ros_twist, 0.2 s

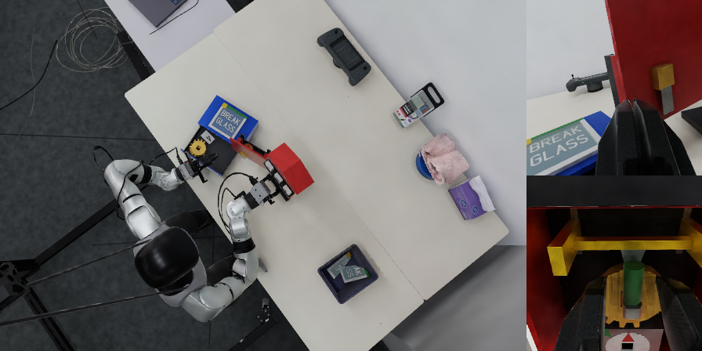R 391 17 192, 100 -1 -1, -1 -100 -1, 29. L 266 203 141, 96 -20 22, -16 -97 -19, 0. Camera 229 -99 1504, 9 12 -99, 80 -60 0

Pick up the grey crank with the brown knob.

right_twist: {linear: {x: -0.025, y: -0.001, z: 0.000}, angular: {x: 0.00, y: 0.00, z: 0.00}}
right_gripper: {position: 0.029}
left_twist: {linear: {x: 0.000, y: 0.000, z: 0.000}, angular: {x: 0.00, y: 0.00, z: 0.00}}
left_gripper: {position: 0.000}
